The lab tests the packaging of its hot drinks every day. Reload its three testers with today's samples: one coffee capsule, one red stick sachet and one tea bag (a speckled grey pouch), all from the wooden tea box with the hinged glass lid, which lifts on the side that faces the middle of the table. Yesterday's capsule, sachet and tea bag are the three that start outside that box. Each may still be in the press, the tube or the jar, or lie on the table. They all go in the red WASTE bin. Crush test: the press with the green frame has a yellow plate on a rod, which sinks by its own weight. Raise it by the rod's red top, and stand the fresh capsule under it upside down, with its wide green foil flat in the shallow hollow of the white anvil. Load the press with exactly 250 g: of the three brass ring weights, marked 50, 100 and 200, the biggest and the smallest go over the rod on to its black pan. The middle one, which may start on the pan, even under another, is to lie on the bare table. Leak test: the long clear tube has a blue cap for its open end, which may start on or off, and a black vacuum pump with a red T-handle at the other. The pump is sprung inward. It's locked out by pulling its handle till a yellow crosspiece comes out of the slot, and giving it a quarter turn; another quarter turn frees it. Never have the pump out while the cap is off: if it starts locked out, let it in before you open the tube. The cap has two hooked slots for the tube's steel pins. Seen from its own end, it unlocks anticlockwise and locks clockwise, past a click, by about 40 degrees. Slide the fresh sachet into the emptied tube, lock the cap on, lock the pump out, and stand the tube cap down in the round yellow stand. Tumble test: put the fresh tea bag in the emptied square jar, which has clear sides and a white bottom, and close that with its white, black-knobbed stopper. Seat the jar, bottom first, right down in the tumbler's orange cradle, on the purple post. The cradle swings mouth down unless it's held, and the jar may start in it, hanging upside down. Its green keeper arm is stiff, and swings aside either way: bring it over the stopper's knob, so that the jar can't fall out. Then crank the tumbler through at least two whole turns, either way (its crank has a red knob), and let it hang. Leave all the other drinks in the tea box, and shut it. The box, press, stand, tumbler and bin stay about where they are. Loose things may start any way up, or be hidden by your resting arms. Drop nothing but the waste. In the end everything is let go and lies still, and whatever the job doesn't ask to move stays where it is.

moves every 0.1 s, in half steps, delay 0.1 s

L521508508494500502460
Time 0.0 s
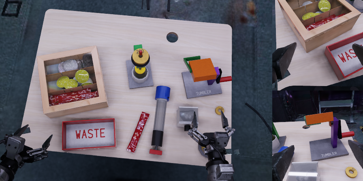C573 R557753313496528596600500505089e562723150 L419751297529559576594498466088e408709153

L541514515488500505460
L564512525487504507469e407490546
L570514526485504507488e316428579
L574520516483506507500
L573530510481504510500e320412659
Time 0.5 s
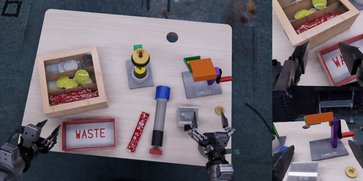C573 R557753313496528596600500505089e562723150 L430754303525568569594498467048e388704166

L573528514481506510500e366442683
L572522518483506509500
L566520525483504509500
L568518527483504509500e479508682
L563516529487504511500e500512673
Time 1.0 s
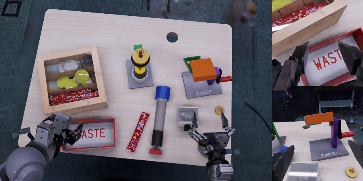C573 R557753313496528596600500505089e562723150 L447761307521581555594499466048e361695209

L568520519485504509500
L571522508483504509500
L570518502483502509500
L565518491487502509500
L565520479489502507500e556536578
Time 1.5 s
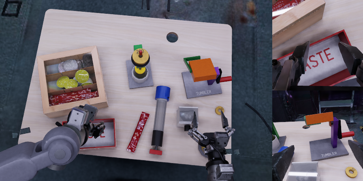C573 R557753313496528596600500505089e562723150 L464766308514590541594501465048e369704243

L562522471486502505500e554526572
L560520473490502505500
L562522471
L561524465496500500500
L556522467e542506549
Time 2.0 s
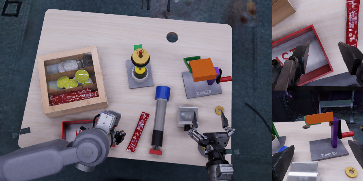C573 R557753313496528596600500505089e562723150 L480772301511594534593502464048e383713258

L546518474e531484560
L535514483
L529512486
L523510488e521484538
L512506495e511472539
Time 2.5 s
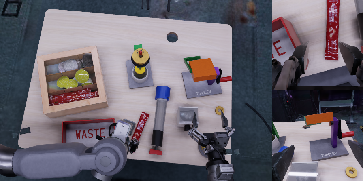C573 R557753313496528596600500505089e562723150 L490776295511594532593501465048e391714267

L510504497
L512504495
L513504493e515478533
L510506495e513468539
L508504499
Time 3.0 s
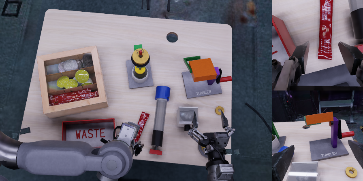C573 R557753313496528596600500505089e562723150 L494777293511594532594501465048e394709274

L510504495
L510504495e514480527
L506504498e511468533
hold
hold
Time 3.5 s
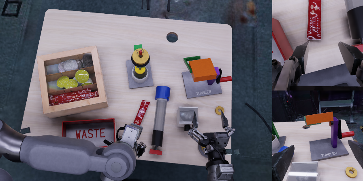C573 R557753313496528596600500505089e562723150 L496777292511594533593502464048e396704280

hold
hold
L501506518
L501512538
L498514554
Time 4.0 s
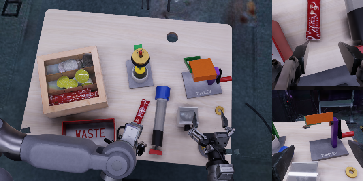C573 R557753313496528596600500505089e562723150 L496778294511594532593501464048e397703281

L497516556500496502500e506470524
L496520552e508470525
L498520546
L496516526
L499518514
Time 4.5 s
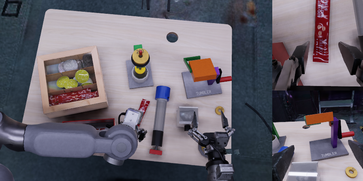C573 R557753313496528596600500505089e562723150 L496783305510594532594502465048e398699284

L501522508e507492509
L498526502e507490511
L496516504
L498512504
L500510504
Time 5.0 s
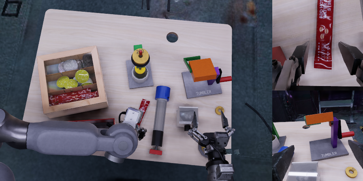C573 R557753313496528596600500505089e562723150 L496787307510594532594502465048e399698285

L500512502
L500514500e507492507
L500514500e507490509
L498510502
L500506502502500500460
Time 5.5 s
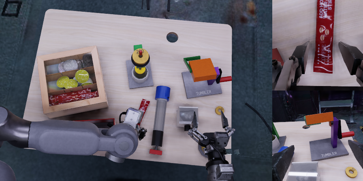C573 R557753313496528596600500505089e562723150 L496790307510594532594502465048e400697286

L500502502502498500460
L500502498500500500463
L500502498500500500471
L500502498500500500472
L498500498500500500471
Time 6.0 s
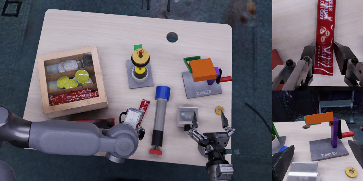C573 R557753313496528596600500505089e562723150 L497791307510594533594502466029e400697286

L498500498
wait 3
L500480500
L500460500
L504442504
L502440504
L503444490500508500490
L500448474500516500490e489458511
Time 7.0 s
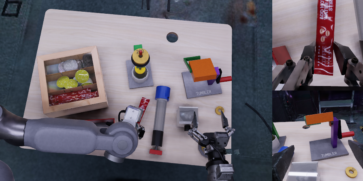C573 R557753313496528596600500505089e562723150 L496780307510594532594502465029e398693287

L494456454500526500490e474454504
L485462443502534500490
L489478459500522500490
L468488476500524498490
L445490484500534498490
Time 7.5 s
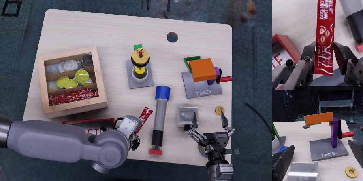C573 R557753313496528596600500505089e562723150 L494772297517594530584502446029e391684286

L423494492500532502490e416430449
L428496498500530500490e428428448
L440500505500522502490
L438500503500522502490
L436498503500528500490
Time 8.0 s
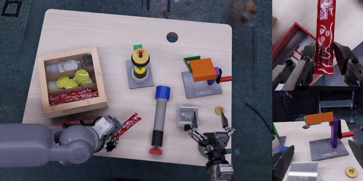C573 R557753313496528596600500505089e562723150 L478771296525594524566501425029e373670273

L438502505500520502490e462448453
L438502507500520502490e473442462
L430500506500528500490
L437500511500520502490
L437502509500518502490
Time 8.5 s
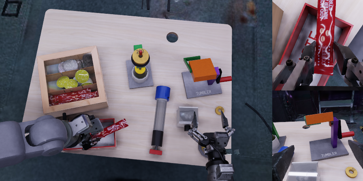C573 R557753313496528596600500505089e562723150 L462771296530594517546501411029e363659259

L432500507502528500490e478466452
L439502509500520502490e485468463
L450518508500514502490
L458530507502514500490
L468524505500508502490
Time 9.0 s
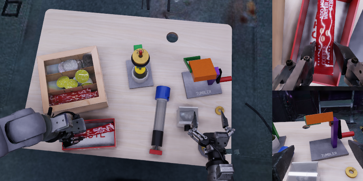C573 R557753313496528596600500505089e562723150 L449773296533594511527502404029e359654251

L486526505
L498532504
L496536498e513496531
L498526498e512492527
L496520502
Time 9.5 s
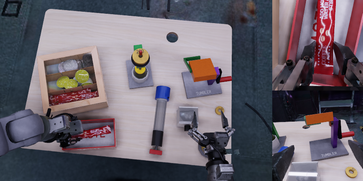C573 R557753313496528596600500505089e562723150 L447781297533594510525502403029e360654254

L498518504
L498516500
L498514500
L500512502
L500512502
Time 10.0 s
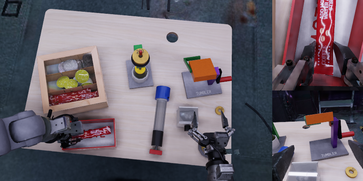C573 R557753313496528596600500505089e562723150 L446785297533594510525502403029e362654257

L500512502e509492517
L500508502e509490517
L498502502500500500514
L498500502500500500513
L498500504500500500511
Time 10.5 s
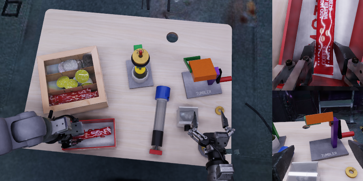C573 R557753313496528596600500505089e562723150 L446787297533594510525502403033e363654259

hold
hold
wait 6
L502474500
L502450500
L502432502502498498500
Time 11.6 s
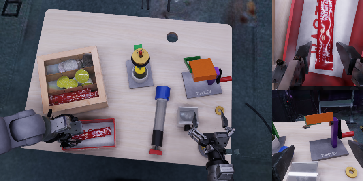C573 R557753313496528596600500505089e562723150 L446784297533594510525501403041e362653257

L502424504
L507436515510486495500
L512450529517476491500
L514456525515472489500
L512456529517470489500
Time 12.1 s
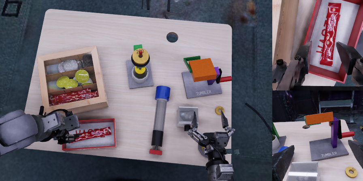C573 R557753313496528596600500505089e562723150 L447768301535591521537507408041e357652244

L515458531519470488500
L514464529517470489500
L517470533517470489500
L515474537517470489500
L517482537515472489500
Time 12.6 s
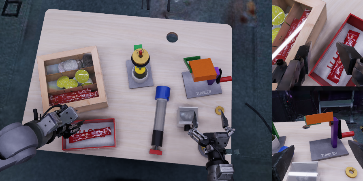C573 R557753313496528596600500505089e562723150 L450759312534582546564516425041e354656237

L517488541517472489500
L517494541517472491500
L517496539515472491500
L519496543515472489500
L518496545515470489500
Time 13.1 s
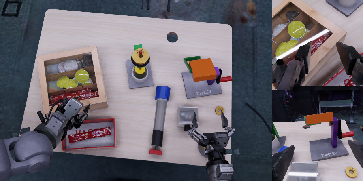C573 R557753313496528596600500505089e562723150 L453755324525569568584519449041e359656250

L516498545515470491500
L516496545517472491500
L516500545517470489500e543550565
L514504545515470489500e547560560
L515510543515470489500
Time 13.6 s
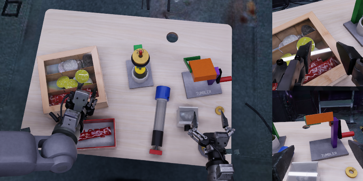C573 R557753313496528596600500505089e562723150 L457753337510555583596516478041e370665270

L514514543517470489500
L513524539517470491500
L509528535515472491500
L506524524509482493500e531562508
L499520518508486497500e518558495
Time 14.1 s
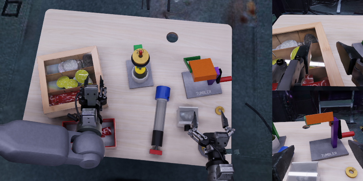C573 R557753313496528596600500505089e562723150 L460757347493542590600508505041e385681283

L499520516508484495500
L505518514506486496500
L495522508504486496500
L493516509504490496500
L496510504502494498500
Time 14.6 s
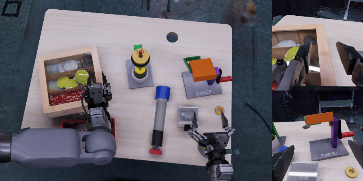C573 R557753313496528596600500505089e562723150 L461760351484537592599503516041e387701274

L498504506502494500500e504538474
L500510504502494498500e510548469
L500512506504492496500
L498512506504492498500
L498506504e510534473
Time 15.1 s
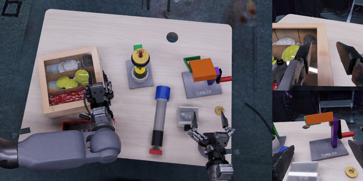C573 R557753313496528596600500505089e562723150 L461762352480535592598501521041e389709269

L496504500e502522478
L496502498
hold
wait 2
L498514500
L498526502
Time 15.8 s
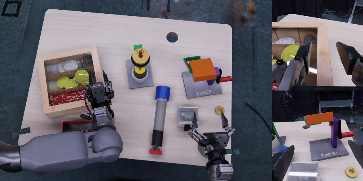C573 R557753313496528596600500505089e562723150 L461763353479534592597500523041e390714266

L498528502e504528470
L500522500e503532464
L496522496
L498516500
L500510502e502518474
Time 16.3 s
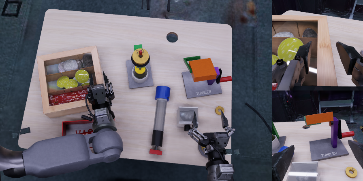C573 R557753313496528596600500505089e562723150 L461768353479534591597501522041e391718261

L500510500e501524468
L496516496
L498514498
L500510500e502518476
L500510498500502500460e502516476
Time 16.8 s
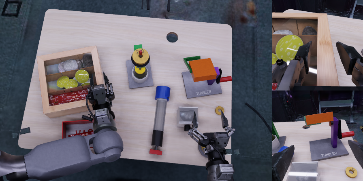C573 R557753313496528596600500505089e562723150 L461770354479534592597500522041e392722257

L498510496498500500460
L498510496498500500470
L500508496498500500477
L500508496498500500477
L500508496498500500477
L500508496
L500508496
L500508496
L500508496
L500508496
L500508496
L500508496
L500508496
L500508496
L500508496
L500508496
L500508496
L500508496
L498490496499500492490
L496472496501500484490
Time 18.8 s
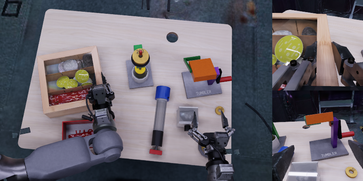C573 R557753313496528596600500505089e562723150 L461770354479533592598499522024e392723254

L494450496504500476490
L492438499508500471490e470500454
L488436497508500471490e470502446
L484438497508498471490
L480438498508498469490
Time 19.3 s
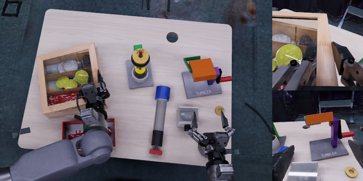C573 R557753313496528596600500505089e562723150 L459759353488534593595477521024e384721246

L478438498508500471490
L474440496506500471490e463476463
L472440496506498471490e465476461
L468440497508498471490
L467444495508498473490
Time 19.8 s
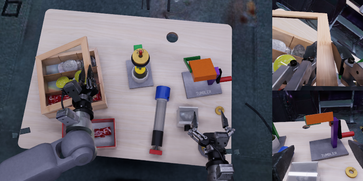C573 R557753313496528596600500505089e562723150 L454746352497532595585452519024e375715238

L463446495508498473490
L461446495508498473490
L459450493508500473490e468466446
L457452493508500473490e473468438
L453454494508498473490
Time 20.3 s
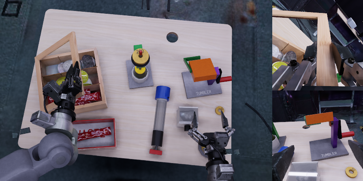C573 R557753313496528596600500505089e562723150 L445735350504527596570430516024e365704228

L451456494508498473490
L449460492508498473490e478456448
L449462492506498475490e485466439
L447466492506498475490
L445468490508498475490
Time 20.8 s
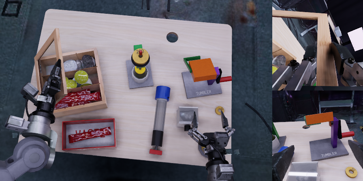C573 R557753313496528596600500505089e562723150 L434726348510520597549414513024e359693214

L445472490508498475490e499480434
L445476490506500475490e515510416
L439478491506498473490
L439482491506498473490
L439486491508498473490
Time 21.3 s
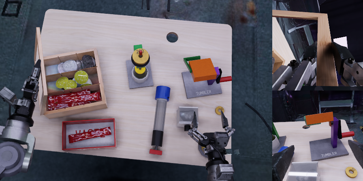C573 R557753313496528596600500505089e562723150 L421720345514512598525404508024e360690198

L439490491508498473490e531526437
L439494491506498475490
L441498493504498476490
L461500495503498486490
L470502496503498490490
